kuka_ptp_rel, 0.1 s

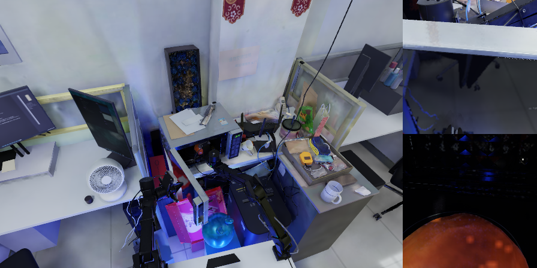R joints 27 140 113 22 6 0, 644 -5 118, 93 35 -13, 35 -94 0, 68. L joints 0 73 61 -19 59 29, 332 152 224, 42 -87 -27, -90 -44 2, 4. Camera -280 175 1167, 70 -15 -70, -20 -98 0

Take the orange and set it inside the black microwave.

R: PTP_REL {A1 -0.19, A2 4.42, A3 8.39, A4 -4.34, A5 -0.32, A6 0.05}
R: GRIP(26.8)
L: GRIP(2.0)
